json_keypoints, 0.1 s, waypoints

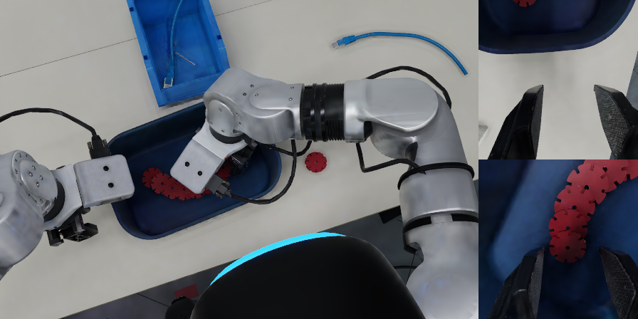R 274 -14 28, -11 16 -98, 82 57 0, 45. L 242 174 100, -1 -13 -99, -100 -1 1, 41. Camera 75 26 693, 28 -10 -96, -32 -95 0
{"right": {"points": [286.8, -33.0, 145.5, 247.2, -32.5, 27.7, 300.1, 4.7, 27.8]}, "left": {"points": [242.6, 189.4, 219.0, 211.3, 173.7, 100.2, 272.3, 174.6, 99.7]}}

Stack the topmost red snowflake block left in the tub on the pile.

{"right": {"points": [286.2, -33.6, 137.7, 245.7, -33.6, 20.2, 299.3, 3.3, 19.7]}, "left": {"points": [242.6, 189.1, 219.3, 211.8, 173.7, 100.5, 272.2, 174.7, 100.1]}}
